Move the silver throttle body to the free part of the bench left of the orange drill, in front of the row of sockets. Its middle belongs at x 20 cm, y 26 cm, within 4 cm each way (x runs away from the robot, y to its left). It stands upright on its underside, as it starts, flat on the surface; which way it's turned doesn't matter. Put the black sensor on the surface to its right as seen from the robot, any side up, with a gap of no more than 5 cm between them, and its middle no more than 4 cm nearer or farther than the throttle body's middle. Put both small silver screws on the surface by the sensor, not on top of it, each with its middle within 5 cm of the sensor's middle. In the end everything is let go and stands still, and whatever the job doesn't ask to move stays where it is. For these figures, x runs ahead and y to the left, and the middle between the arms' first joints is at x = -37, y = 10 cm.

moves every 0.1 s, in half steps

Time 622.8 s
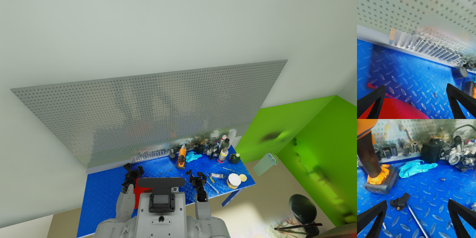C546 R545798378497539592600503502090e542785219 L421779376497560580585460533090e422791234

R486502492489498500500
R473506482479498499500 L500506500
R455500474473494499500 L500506500
R444498472470490499500
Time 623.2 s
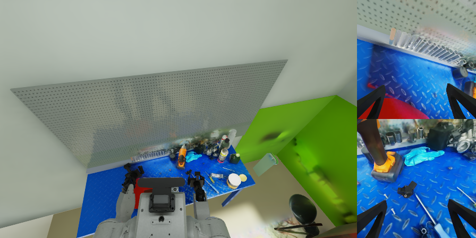C546 R539801374494554584600504505090e543785220 L421779376497560580585460533090e422791234

R445500471470484497494e532506516
R447498472472480495494e546508521
R452498472476474494495
R455498474479472494500
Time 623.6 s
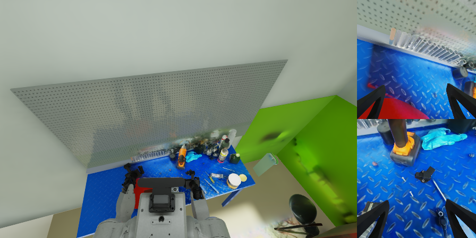C546 R529801369486568572599505515082e552786224 L421779376497560580585460533090e422791234

R449504466477462489500e816448619
R439510454470452485500e833426651
R430514443468442481495e839404682
R429518433465434478495e843382713
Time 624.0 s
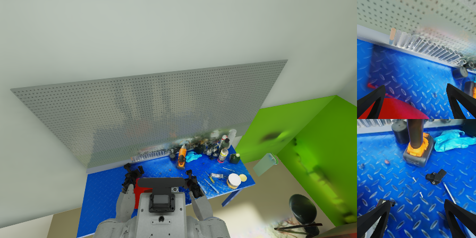C546 R522800368478569569597506525078e572784232 L421779376497560580585460533090e422791234

R430524423464426474500e835360736
R432528414462420470500e822342753
R439532407464414466500e804328767
R446536403464410463500e783314774
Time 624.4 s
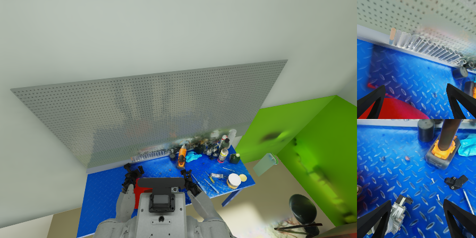C546 R510798366466572561590507543076e590780246 L421779376497560580585460533090e422791234

R459538401466406460500e759304777
R471542399470404458500e733296775
R497542410473418458500e704304744
R506546412475418460500e678306731
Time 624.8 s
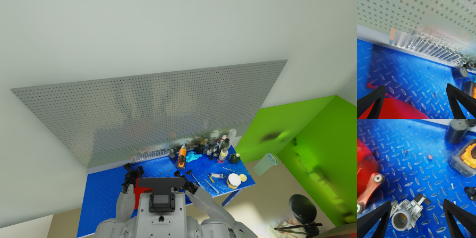C546 R500798361456575549578504562076e605773264 L421779376497560580585460533090e422791234

R513548416478420460500e656312716
R522546424480426462500e636320700
R531550435482436464500e617332679
R538552445483446468500e601344658
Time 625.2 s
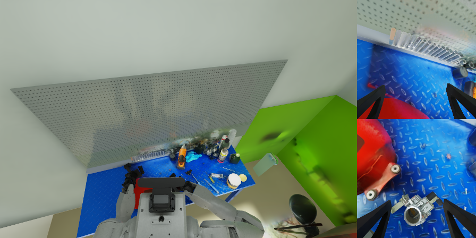C546 R495799355452579538565503576076e614764278 L421779376497560580585460533090e422791234

R541554456486454471500e585358640
R543554466489462473500e572372625
R540552475491468478500e558386610
R538546483494474480500e547400596
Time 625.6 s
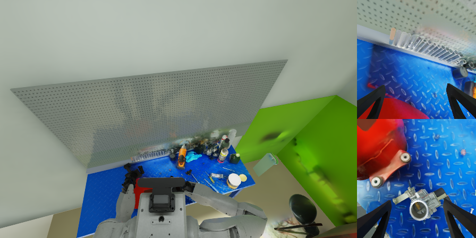C546 R495803350453583529554502584076e619755289 L421779376497560580585460533090e422791234

R536536490495480485500e536418575
R532526498497486486500e527436556
R528516505498492490500e520454538
R519506512501496496500e512472522
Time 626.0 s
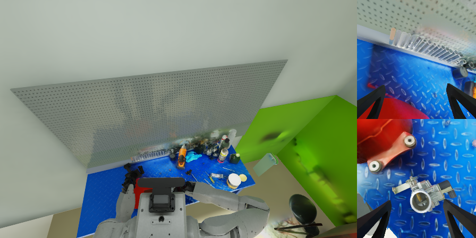C546 R498807348456587522547502588076e623747297 L421779376497560580585460533090e422791234

R509500514
R503498508
hold
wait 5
R497520497
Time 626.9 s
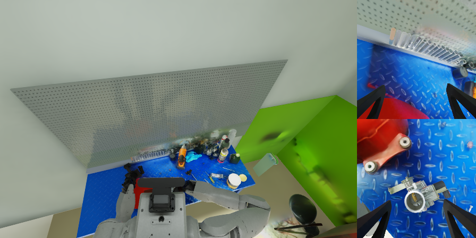C546 R499807350456586524547500588076e624746298 L421779376497560580585460533090e422791234

R494538495
R496546493
R490540493e491502516
R490526499500500500492e494494524
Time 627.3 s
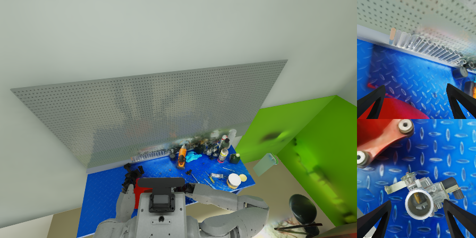C546 R499816348456587523548501588075e623747298 L421779376497560580585460533090e422791234

R495510509501500499492
R495496514501500501460
R494498503500500503460
R494498500499500501460
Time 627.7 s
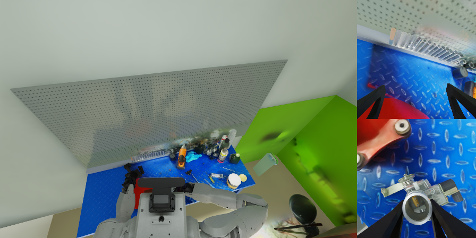C546 R499816349456587523548500588038e622746300 L421779376497560580585460533090e422791234

R497500500500500500463
R497500500500500500463
R496498502500500500463
R497480503
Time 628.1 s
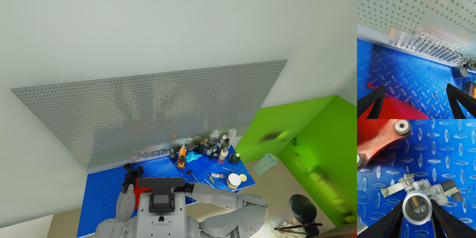C546 R499816350456587523548500588038e622746300 L421779376497560580585460533090e422791234

R497462506
R498448511
R492434520e509466531
R495450523e508468529
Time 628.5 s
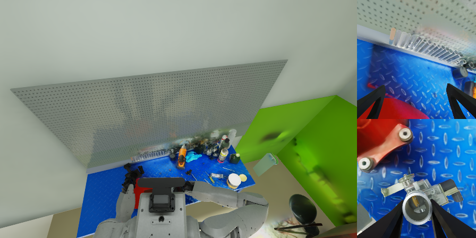C546 R498810349457588521548502588038e623744302 L421779376497560580585460533090e422791234

R498466520
R498480514506500503490
R496488504
R494490500
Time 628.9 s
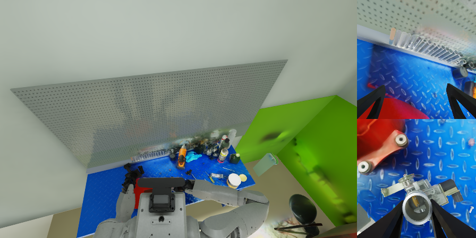C546 R499808351457588522548501588038e623742304 L421779376497560580585460533090e422791234

R494488500
R494488500
R497492503
R499494504
R500496503
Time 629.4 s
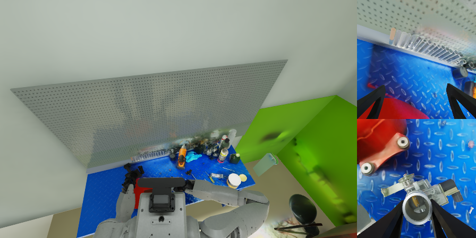C546 R498807351457587523548501588038e623742304 L421779376497560580585460533090e422791234

R500498503
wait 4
R497502530503502497490
R495504558505502494490
R487504578508500494490
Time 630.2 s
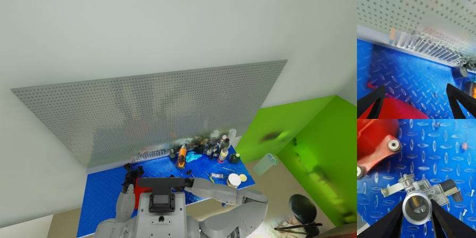C546 R498808358459588525548498588038e621742307 L421779376497560580585460533090e422791234

R477502583508500494490e465496563
R474502577507500496490e464490568
R479498552
R471494555
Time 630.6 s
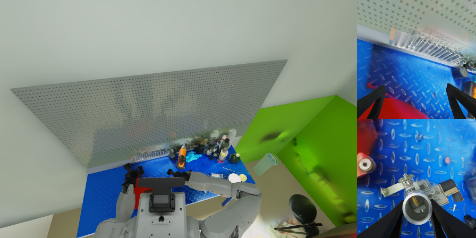C546 R495808370461588528548493587038e616741317 L421779376497560580585460533090e422791234

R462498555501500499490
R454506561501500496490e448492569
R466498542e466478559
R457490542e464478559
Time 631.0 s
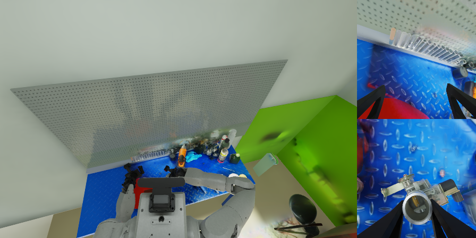C546 R489810377462588528548493588038e609741326 L421779376497560580585460533090e422791234

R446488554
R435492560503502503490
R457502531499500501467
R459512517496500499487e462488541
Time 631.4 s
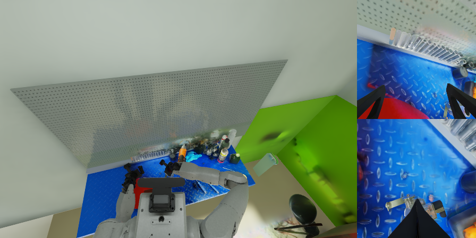C546 R478806388460586531549492587000e601740335 L421779376497560580585460533090e422791234

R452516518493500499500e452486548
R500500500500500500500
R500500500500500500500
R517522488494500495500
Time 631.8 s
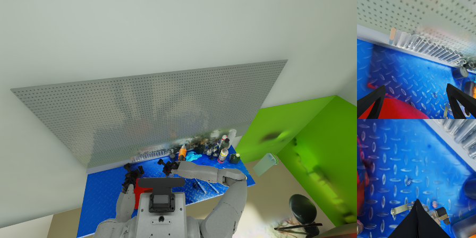C546 R475805390459586530549493587000e598737338 L421779376497560580585460533090e422791234

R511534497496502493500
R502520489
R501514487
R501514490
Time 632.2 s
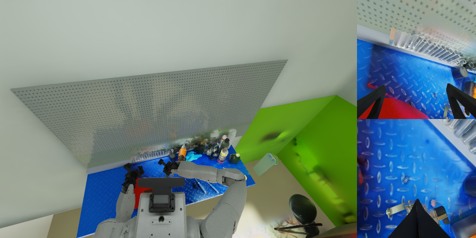C546 R475807390460587530549493587000e598738339 L421779376497560580585460533090e422791234

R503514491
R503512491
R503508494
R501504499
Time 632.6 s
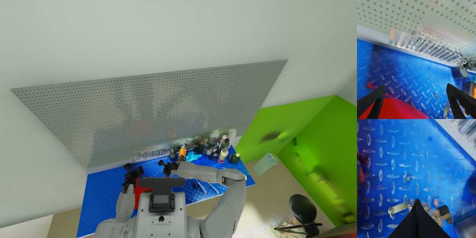C546 R475808388461587529549493587000e598739338 L421779376497560580585460533090e422791234

hold
hold
R510498495497510500540
R522498491496518502540
R531500479496526504540
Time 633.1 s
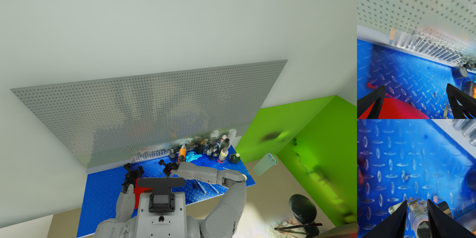C546 R477807388463587531556494582036e599740336 L421779376497560580585460533090e422791234

R540502475496532504540e532504469
R530508476494520503532e524490487
R524500484496514502518
R521484504500520503505
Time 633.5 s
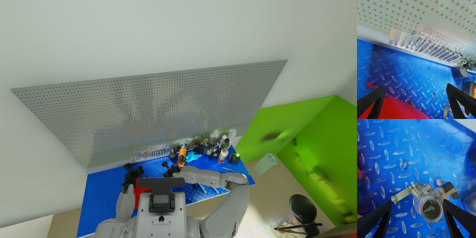C546 R483808384467588534569498573075e603741332 L421779376497560580585460533090e422791234

R521486498500520506500
R519502485497514503500e517494488
R519510480496512502500e515492492
R517498491499512501500
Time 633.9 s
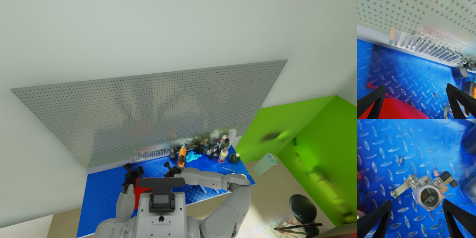C546 R486809381469588535576501565075e605741330 L421779376497560580585460533090e422791234

R516486504501512501500
R516492501500512503500
R513498495499508501500
R508502494
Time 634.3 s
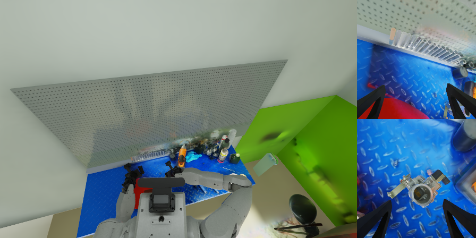C546 R488807382470588538580501560075e606741329 L421779376497560580585460533090e422791234

R504500498
hold
hold
R503498503503508506500
R502500504503514511500
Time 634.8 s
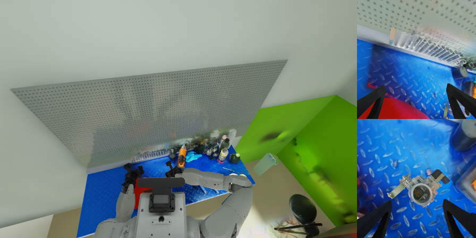C546 R488807382469586540582503557075e607741328 L421779376497560580585460533090e422791234

R504504504503518517500
R506508505505522518500
R506512508505520515500
R503518506502516513500
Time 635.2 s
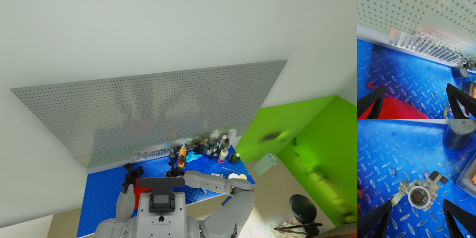C546 R489808383465581547588511546075e609744324 L421779376497560580585460533090e422791234

R500530508500508506500
R498538511
R496538513501502499485
R487532505500500500485
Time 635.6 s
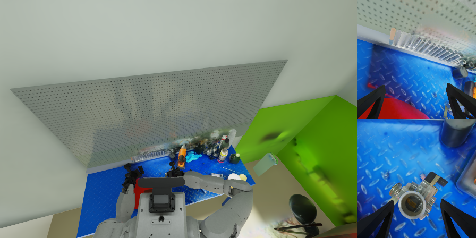C546 R489814386466581548589512543063e608746323 L421779376497560580585460533090e422791234

R489518500499498501460
R493506502499500501460
R500500503500500500460
R500500503500500500463
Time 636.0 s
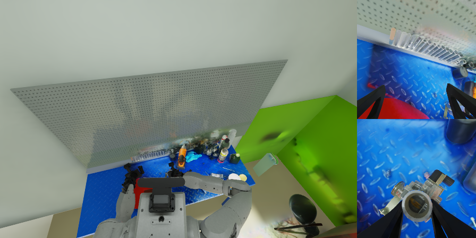C546 R488816385465581547589513544039e607747323 L421779376497560580585460533090e422791234

R500500503503500500463
R499500504503500500463
R500482503506500500490
R500464503508500500490
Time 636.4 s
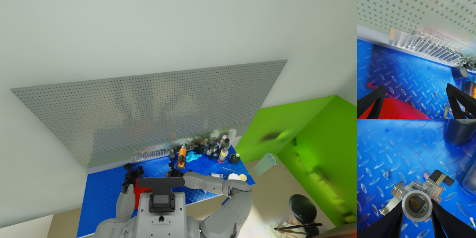C546 R489815385466581548589512544039e607747323 L421779376497560580585460533090e422791234

R500456503517500497490
R493448504524500498490
R493452507525500499490
R495460506524498501490e504506487
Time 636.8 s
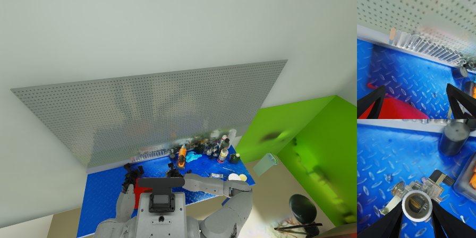C546 R488809385468574559589503545039e607747322 L421779376497560580585460533090e422791234

R497474506514500500490e502508489
R499484504507502501490
R497492500
R496488504
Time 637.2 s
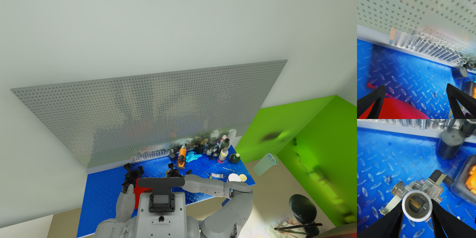C546 R489808385469573561590501545039e608748320 L421779376497560580585460533090e422791234

R496486504
R496486504
R496488504
R500492506
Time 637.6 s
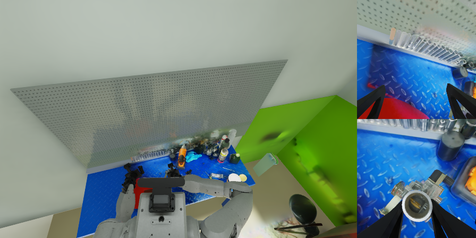C546 R488807385468572562589501545039e608748320 L421779376497560580585460533090e422791234

R502494504
R500496503
hold
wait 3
R471500511500492500490
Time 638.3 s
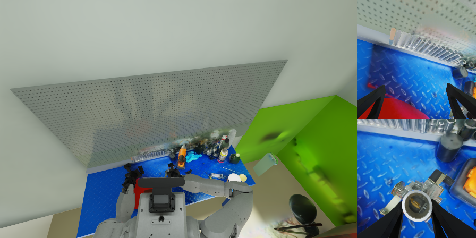C546 R488807385468571562589501545039e607748321 L421779376497560580585460533090e422791234

R444500521500486500490
R426498529500482500490
R420496529500480500490
R422500528500480500490e444522530
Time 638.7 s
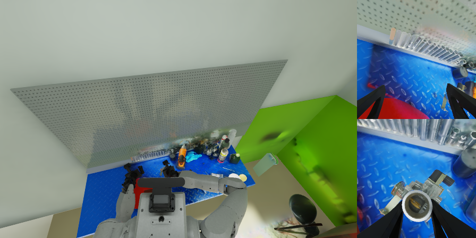C546 R475806391460571558583501556039e600749328 L421779376497560580585460533090e422791234

R452502518500490500490e462522514
R454506514497492500490
R441512510496484499490
R427508525499482499490
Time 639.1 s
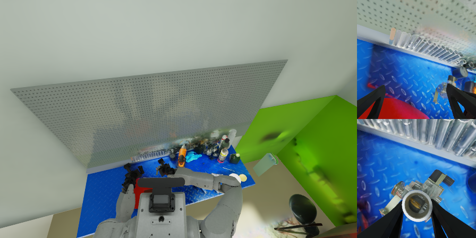C546 R465807395455572553578502563039e592752332 L421779376497560580585460533090e422791234

R448494523503490500490e458508521
R445492520501488501490e458510518
R438504516497484500490
R438514519497486497490
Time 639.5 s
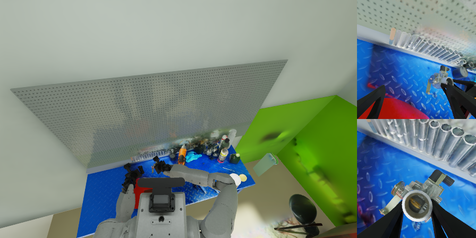C546 R454807399451572549571501570039e584753337 L421779376497560580585460533090e422791234

R457502517500492500490
R466506512
R478524512
R483536512
